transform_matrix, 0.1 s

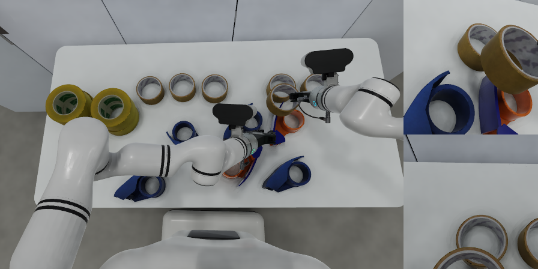R 456 -239 140, 42 2 -90, 7 -100 1, 5. L 346 -140 114, 37 -50 -78, -21 -86 46, 15. Camera 159 17 849, 24 4 -97, 1 -100 -4
right matrix: 0.903 0.066 0.425 0.456 0.063 -0.998 0.021 -0.239 0.425 0.008 -0.905 0.140; gripper: 0.005
left matrix: 0.903 -0.212 0.374 0.346 0.006 -0.863 -0.505 -0.140 0.430 0.458 -0.778 0.114; gripper: 0.015

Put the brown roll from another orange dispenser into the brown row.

right matrix: 0.896 0.057 0.440 0.482 0.050 -0.998 0.026 -0.209 0.440 -0.001 -0.898 0.142; gripper: 0.000
left matrix: 0.911 -0.189 0.367 0.344 0.011 -0.877 -0.480 -0.107 0.413 0.441 -0.797 0.125
